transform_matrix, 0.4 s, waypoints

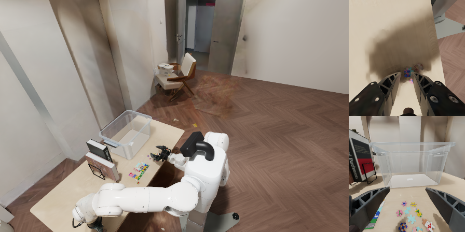R 482 -174 100, 100 3 -9, 3 -100 -4, 86. L 430 430 24, -1 0 -100, -98 18 1, 23. Camera -158 501 1169, 43 -67 -61, -84 -54 0
right matrix: 0.093 0.031 0.995 0.482 -0.033 -0.999 0.034 -0.174 0.995 -0.036 -0.092 0.100; gripper: 0.086
left matrix: -0.182 -0.983 -0.011 0.430 -0.983 0.182 -0.003 0.430 0.005 0.010 -1.000 0.024; gripper: 0.023

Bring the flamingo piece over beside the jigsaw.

left matrix: -0.173 -0.985 -0.021 0.429 -0.985 0.172 0.007 0.437 -0.004 0.022 -1.000 0.022; gripper: 0.022
